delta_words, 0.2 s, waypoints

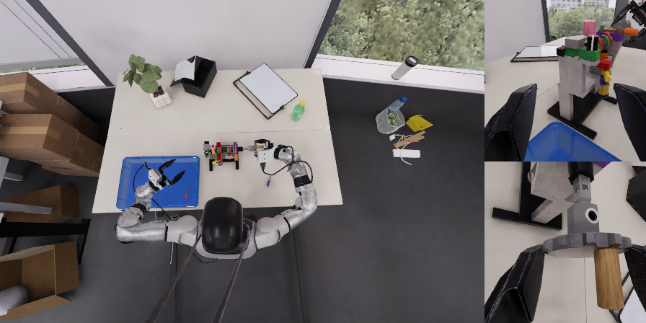R 75 880 338, -72 56 41, -3 -61 79, 59. L -255 855 245, 74 6 67, 67 2 -74, 59. Camera 1053, 1 95 30, 100 -1 0

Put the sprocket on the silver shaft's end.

R left 2 up 1 tipaway 0 close 14 L right 0 open 1
